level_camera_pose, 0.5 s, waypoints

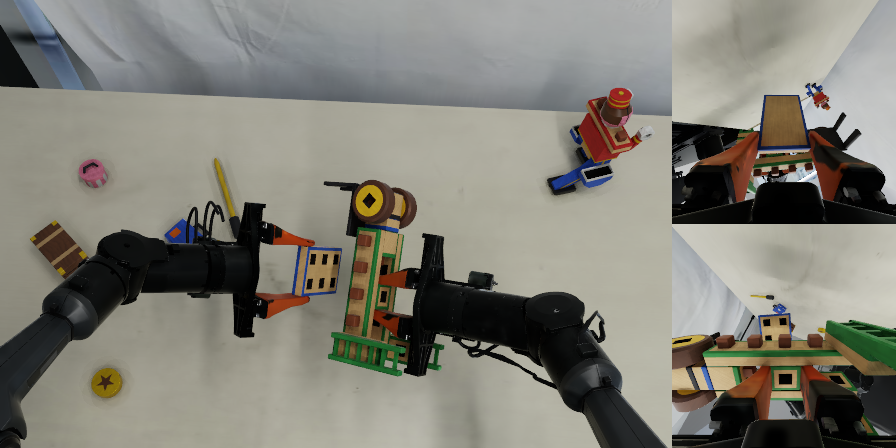R 48 771 298, -81 46 35, -15 41 -90, 31. L -47 783 337, 84 50 20, 9 -50 86, 64. Camera 989, 0 89 46, 100 0 0
R512693325419546535485541410031 L488696334584550520509450586064

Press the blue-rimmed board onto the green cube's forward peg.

R511692324418546533486541410000 L494692330589544514508455589023
